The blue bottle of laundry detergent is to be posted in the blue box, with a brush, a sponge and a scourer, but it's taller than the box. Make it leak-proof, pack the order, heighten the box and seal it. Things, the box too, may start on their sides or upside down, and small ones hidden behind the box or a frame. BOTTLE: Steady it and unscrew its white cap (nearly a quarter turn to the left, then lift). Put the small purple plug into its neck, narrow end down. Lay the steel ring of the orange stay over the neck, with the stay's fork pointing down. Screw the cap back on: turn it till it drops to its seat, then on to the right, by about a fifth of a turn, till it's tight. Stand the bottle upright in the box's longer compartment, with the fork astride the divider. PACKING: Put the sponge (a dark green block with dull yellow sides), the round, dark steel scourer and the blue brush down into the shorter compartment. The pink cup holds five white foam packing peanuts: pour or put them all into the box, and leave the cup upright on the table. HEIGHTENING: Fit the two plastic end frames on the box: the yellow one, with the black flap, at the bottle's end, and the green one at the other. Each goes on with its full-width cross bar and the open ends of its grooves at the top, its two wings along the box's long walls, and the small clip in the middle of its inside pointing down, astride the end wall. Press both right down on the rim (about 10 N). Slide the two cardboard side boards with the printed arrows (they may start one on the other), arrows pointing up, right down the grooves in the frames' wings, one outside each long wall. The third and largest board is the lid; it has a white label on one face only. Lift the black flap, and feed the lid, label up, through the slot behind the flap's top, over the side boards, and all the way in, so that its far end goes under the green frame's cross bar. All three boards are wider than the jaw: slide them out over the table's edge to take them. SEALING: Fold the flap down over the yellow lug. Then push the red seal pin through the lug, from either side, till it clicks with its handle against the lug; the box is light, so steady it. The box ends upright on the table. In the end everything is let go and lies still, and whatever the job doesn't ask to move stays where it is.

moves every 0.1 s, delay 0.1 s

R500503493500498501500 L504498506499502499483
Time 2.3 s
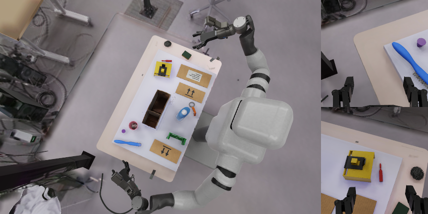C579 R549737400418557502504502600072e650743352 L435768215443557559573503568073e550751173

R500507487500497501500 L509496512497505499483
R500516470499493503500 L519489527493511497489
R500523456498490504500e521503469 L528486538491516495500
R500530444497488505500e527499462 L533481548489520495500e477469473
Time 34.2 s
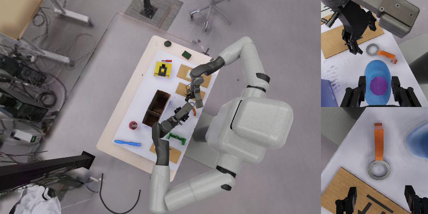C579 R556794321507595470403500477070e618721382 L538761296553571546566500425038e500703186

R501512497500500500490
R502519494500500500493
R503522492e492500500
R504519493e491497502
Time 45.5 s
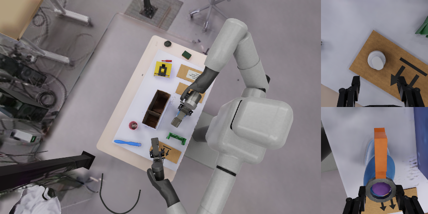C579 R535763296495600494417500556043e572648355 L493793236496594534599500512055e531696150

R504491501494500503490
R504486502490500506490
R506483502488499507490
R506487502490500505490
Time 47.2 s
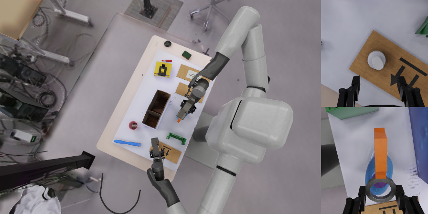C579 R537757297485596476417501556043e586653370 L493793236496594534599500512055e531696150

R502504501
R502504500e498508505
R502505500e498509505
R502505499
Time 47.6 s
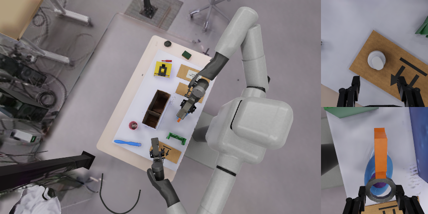C579 R538759298485596476417501556043e585655371 L493793236496594534599500512055e531696150

R501505499
R501504499
R501504500
R501505500
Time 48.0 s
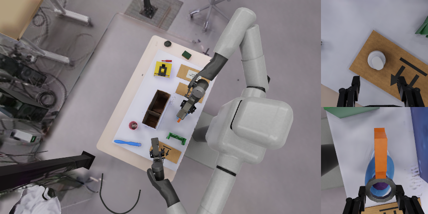C579 R538760298485596476417501556043e584656372 L493793236496594534599500512055e531696150

R501505499
R500505499
R500505498e495508502
R499503498e495508502
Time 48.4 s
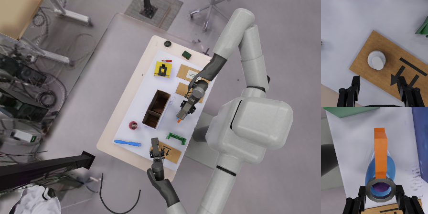C579 R538762297486596476417501555043e583657372 L493793236496594534599500512055e531696150

R498501497
R497501497
R498502497501500499490
R499502498504500497490
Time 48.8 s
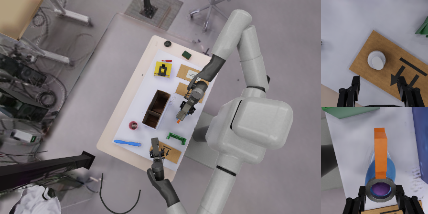C579 R537763296486596476417502556043e580658370 L493793236496594534599500512055e531696150

R499502499507500496490
R498503499508499495490
R497503500509499495490
R499503501507500496490
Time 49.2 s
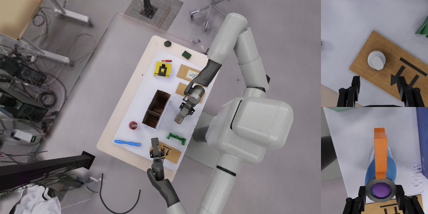C579 R537764296493599487417501556043e575656365 L493793236496594534599500512055e531696150

R500500500500500500490
R500500500500500500490
R503501500
hold
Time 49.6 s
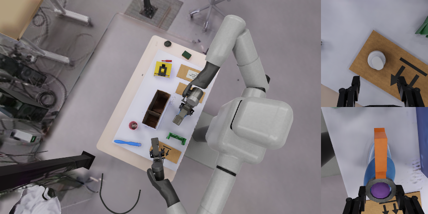C579 R537764296494599489417501555043e573655362 L493793236496594534599500512055e531696150

hold
R500499500502500499490
R501499499505500498490
R498499498504500498490
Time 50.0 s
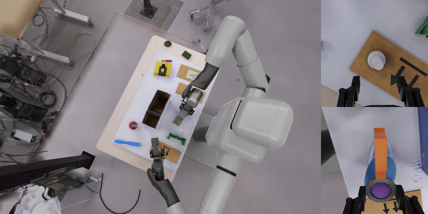C579 R537764296496600492417501556043e571654360 L493793236496594534599500512055e531696150

R496500498503500499490
R495500500e498489486
R496500502e500488488
R497500505
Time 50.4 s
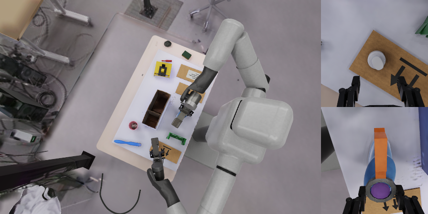C579 R536764296497600494417501556043e569651356 L493793236496594534599500512055e531696150

R499501504
R501501503
R503500502
R505501500e502493495
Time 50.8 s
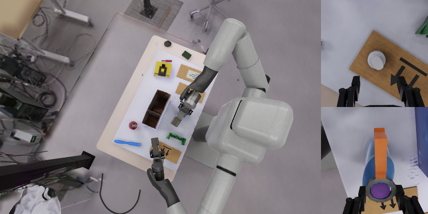C579 R536764297497600495417500556043e570650355 L493793236496594534599500512055e531696150

R505501499e502492493
R504501498
R502501497
R499501497
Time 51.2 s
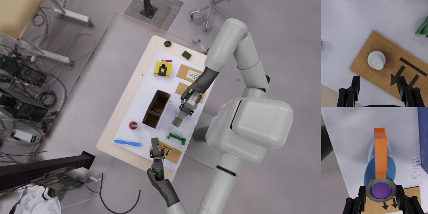C579 R537764296497600495417501556043e570648354 L493793236496594534599500512055e531696150

R497500497
R496500499
R497501501
R500502502
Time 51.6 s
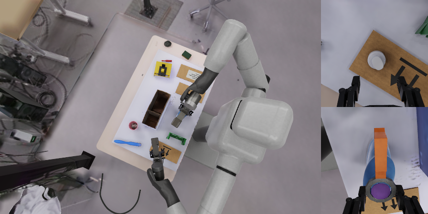C579 R536764296497600495417500556043e569648353 L493793236496594534599500512055e531696150

R502503502
R503503501
R503503501501499498490
R502504501503500497490
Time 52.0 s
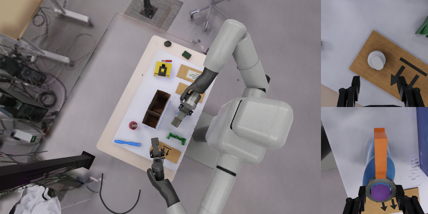C579 R536765296498600495417501555043e569649353 L493793236496594534599500512055e531696150

R501505500503500498490e493498489
R500505500
R500504500
R499504500501500499490
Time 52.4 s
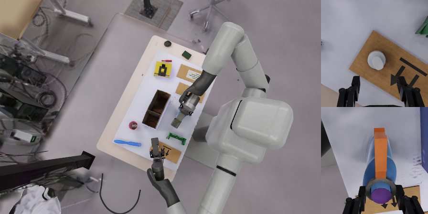C579 R536767296499600498417500555043e567649350 L493793236496594534599500512055e531696150

R500505500
R501503500
hold
hold
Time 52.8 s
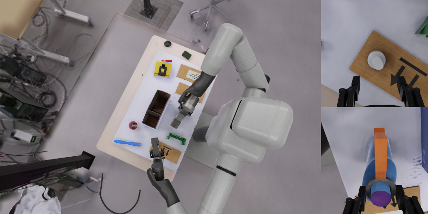C579 R536768296500600499417501555043e566649349 L493793236496594534599500512055e531696150

hold
R500501500500500500514
R500501500500500500514
R500500500500500500512
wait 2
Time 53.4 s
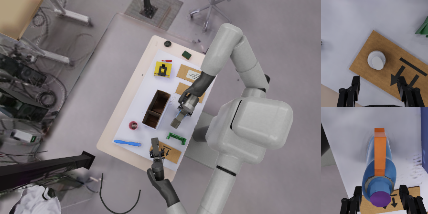C579 R536768296500600499417501555055e566649349 L493793236496594534599500512055e530696150

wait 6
L499506503
L498512506
L500518508
L500520509
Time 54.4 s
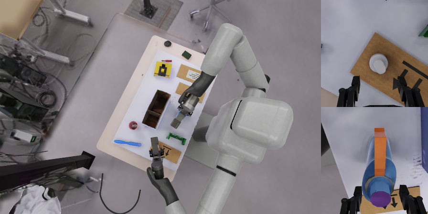C579 R536768296500600499417501555055e566649349 L492797238495594535599501512055e528697151

L501518508
L502515506
L501514505
L501515505
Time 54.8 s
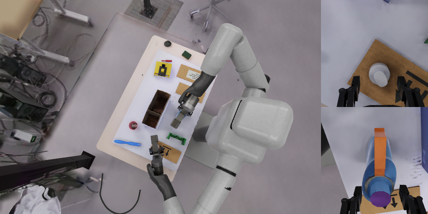C579 R536768296500600499417501555055e566649349 L492803240495594534599501512055e524700154

L501512504
L502509503
L501505502
L502503501
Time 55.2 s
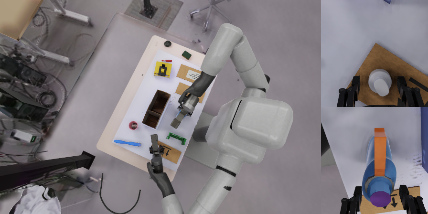C579 R536768296500600499417501555055e566649349 L492806241495594534599501512055e522702156

hold
hold
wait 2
L501500501500500499460
L500500500500500499460
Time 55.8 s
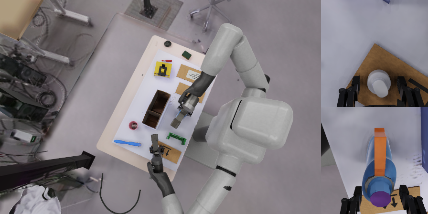C579 R536768296500600499417501555055e566649349 L492807241496594534599500512043e522702156

L499500500499500500460
L499500500499500501468
L499500500500500501468
L500500500500500500468
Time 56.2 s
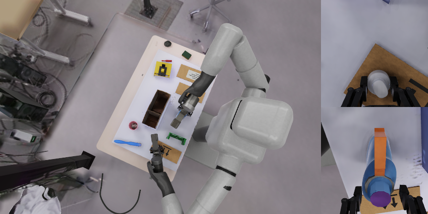C579 R536768296500600499417501555055e566649349 L492807242496594534599500512033e522702156

hold
hold
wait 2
R500493500500500500517
R500485500500500500517
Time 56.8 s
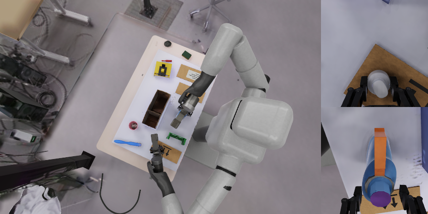C579 R537767297501600499417501555061e567648350 L492807241496594534599500512033e522702156

R498477499499500501511
R499473499
R496480498495500502500 L499492500
R494488496491500503500 L499484500
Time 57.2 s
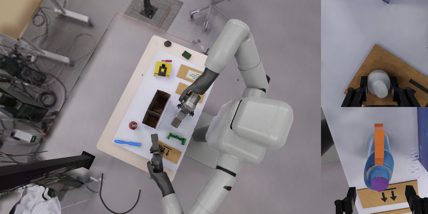C579 R536758296499600496417502555072e572647354 L493806241497594533599499512033e523702155

R492492494483499505500e521512533 L499469503
R490492490476499506500e528523545 L500460506
R491490495472499507500 L503458516501501501490
R493489497469498508500 L507461524500502502490
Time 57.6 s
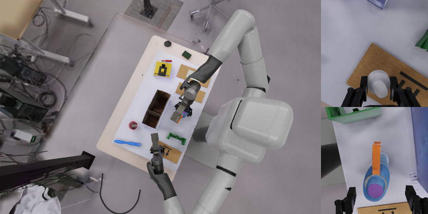C579 R531754293490593465415510551072e584655368 L494793243497594533599499512033e523699155

R499485504469496508500 L514457536499503502490
R504482510470495509500e555552539 L518451544499504502490
R507482515473495510500e556552530 L519448549500505502490
R508484517476497510500 L519448549500505502490
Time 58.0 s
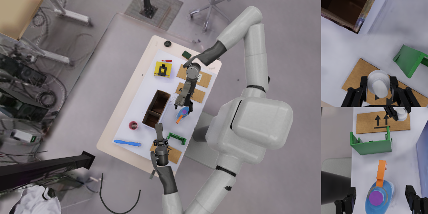C579 R532747296484568429409517537072e603671383 L501776258498596530600499509033e516698162

R509494516481500510500 L525451549501505502490
R509505515484503509500 L526454547500505504490
R513520513487507508500e541535501 L535461547500505503490e470458552
R515531512489512508500e544535497 L542466548501505502490e476450557
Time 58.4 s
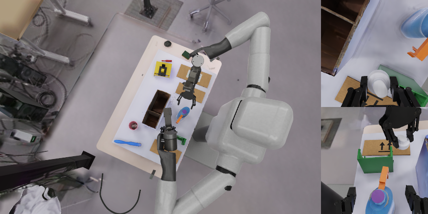C579 R536748302473547416407511536072e620685387 L515758277500595531600498504033e504689179

R519545508491517509500 L541474541502504503490
R522557506493521509500 L541480538503504502490
R524559504494521506500 L536486530502504501490
R523558504496520504500e502520498 L528488525502503501490e503467535
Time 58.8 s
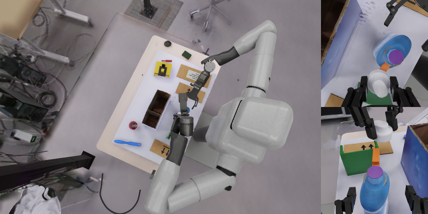C579 R542767306444532423419502559072e631696385 L532750292501594533600499499033e498674198

R518548503497516503500e495523499 L516495516e505474523
R515539502497514503500 L507503508
R511527501498509501500 L503509503
R508518500499505500500 L501512502
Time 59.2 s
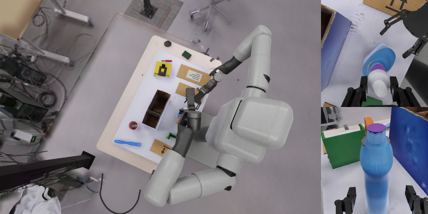C579 R547783307429526435432500574072e630702385 L537750297501594534600500497033e499668206

R503508501 L499508500
R502503500e503503499 L500503500e501497500
hold
hold
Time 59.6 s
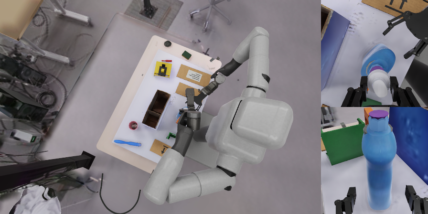C579 R548785307428526436434500575072e628705385 L537752297501594534600500498033e498669207

hold
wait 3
R495502496
R491504491
R486505488
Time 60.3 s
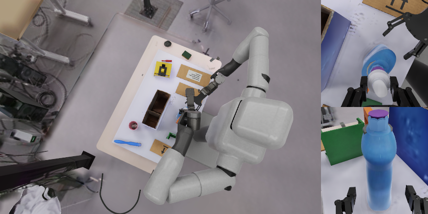C579 R546785305428526436434500575072e627706385 L537752297501594534600500498033e498668207

R485506487
R486505488
R489504490
R489504492e494510498
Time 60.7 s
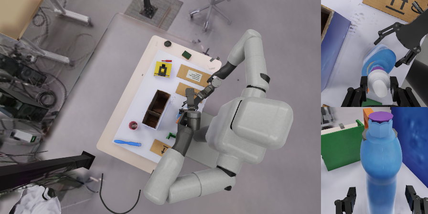C579 R541787300428526436434500575072e621710385 L537752297501594534600500498033e498668207

R489504492e494510498
R491503494
R493502495
R496502498
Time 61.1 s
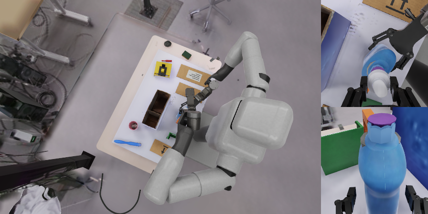C579 R538788297428526436434500575072e619713385 L537752297501594534600500498033e498668207

R498501500
hold
hold
hold
R499500500500500500460
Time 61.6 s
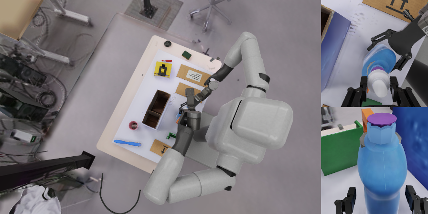C579 R538789297428526436434500575072e618714385 L537752297501594534600500498033e498668207

R499500500500500500460
R499500500500500500460
R500500500500500500460
R500500500500500500460
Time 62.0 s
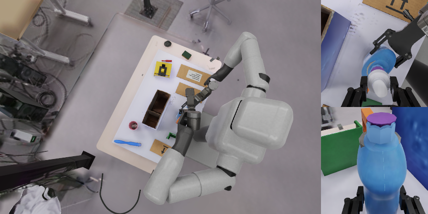C579 R538789297428526436434500575047e618714385 L537752297501594534600500498033e498668207

R500500500500500500460
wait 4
L500503499
L500506499
L501507498
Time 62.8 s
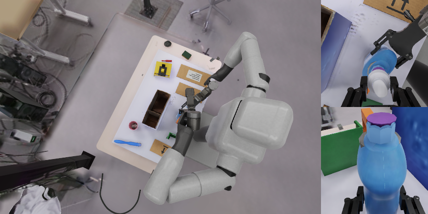C579 R538789297428526436434500575047e618714385 L536753297500594534600501498033e498669207

L501507498
L502508498
L502508498
L502507498
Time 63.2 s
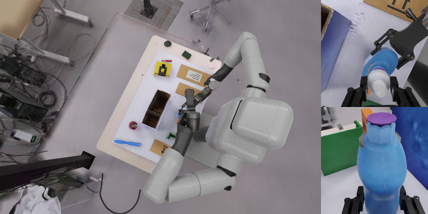C579 R538789297428526436434500575047e618714385 L536755297500594534600501498033e498670207

L502507498e500498502
L502507498e501498502
L501507498
L501507499
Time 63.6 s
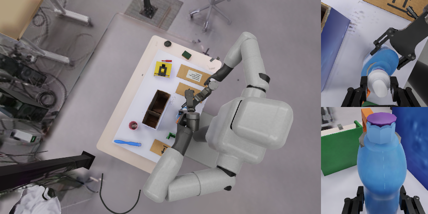C579 R538789297428526436434500575047e618714385 L536758296500594535600501498033e498670208

L502505499
L502505499
L501507499
L502506499
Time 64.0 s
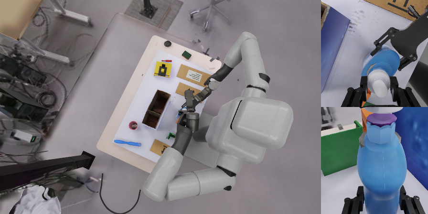C579 R538789297428526436434500575047e618714385 L536760296500594534600501498033e497671208

L502505499
L501506499
L501505499
L501505500
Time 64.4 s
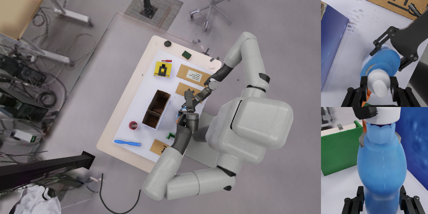C579 R538789297428526436434500575047e618714385 L537762296500594534600500498033e497672209

L500500500
L500500500
hold
hold
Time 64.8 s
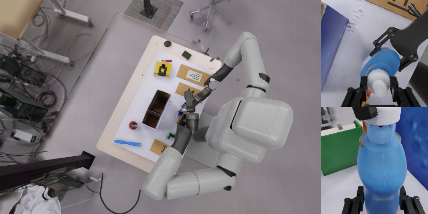C579 R538789297428526436434500575047e618714385 L537762296501594534600500498033e497673209

hold
L500503500
L500506499
L500508499
L500500500
L500500500
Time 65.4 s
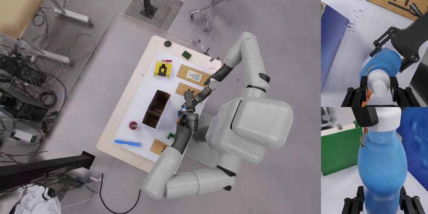C579 R538789297428526436434500575047e618714385 L536763296501594534600500498033e497673209

hold
hold
hold
hold
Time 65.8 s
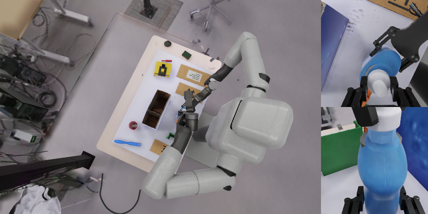C579 R537789298427526436434500575047e618714385 L536763297501594534600500498033e497674210

L501503499
L501506499
L501505499
L501504499
L501504499
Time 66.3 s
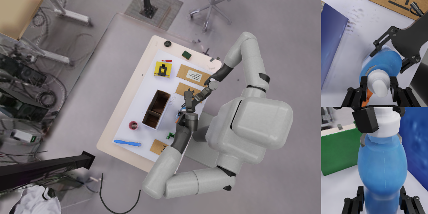C579 R538789297428526436434500575047e618714385 L536765296500594534600500498033e496675210

L501504499
L501504499
L501503499
L501503499
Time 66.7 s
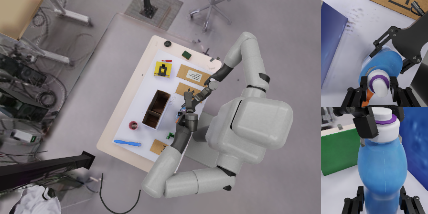C579 R538789297428526436434500575047e618714385 L536766296500594534600500498033e496675210

L501503499
L501504499
L501504499e498508499
L500500500
